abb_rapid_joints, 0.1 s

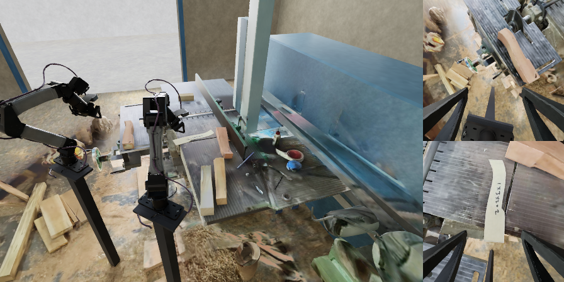R joints 33 134 115 -55 26 60, 471 -70 98, 45 -24 -86, -50 -86 -2, 86. L joints 0 48 50 -61 -6 -11, 210 311 207, 51 12 -85, 23 -97 1, 85. Camera -468 -782 832, 72 38 -58, 47 -88 0
T_ROB_R: MoveAbsJ [33.1,133.9,114.6,-55.1,26.4,60.3], vmax, fine, tool0;
T_ROB_R: g_MoveTo 86.2;
T_ROB_L: MoveAbsJ [0.2,48.5,50.3,-61.2,-6.5,-11.3], vmax, fine, tool0;
T_ROB_L: g_MoveTo 84.9;

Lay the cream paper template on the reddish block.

T_ROB_R: MoveAbsJ [33.0,134.0,114.3,-56.4,28.6,61.4], vmax, fine, tool0;
T_ROB_R: g_MoveTo 86.3;
T_ROB_L: g_MoveTo 85.8;
